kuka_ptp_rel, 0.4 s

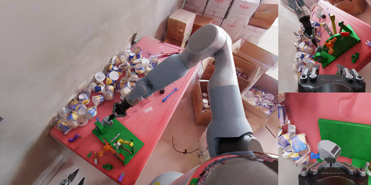R joints -112 -44 43 102 -116 -16 10, 525 -183 96, 42 58 -70, -91 21 -37, 0. L joints -25 -8 67 -118 -14 -20 28, 410 101 198, 29 -81 -50, -62 24 -75, 46. Camera 149 61 906, 34 -50 -80, -82 -57 0

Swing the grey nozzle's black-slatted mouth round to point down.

R: PTP_REL {A1 -5.51, A2 2.06, A3 0.37, A4 1.45, A5 -2.41, A6 -1.91, A7 -9.19}
L: GRIP(46.8)
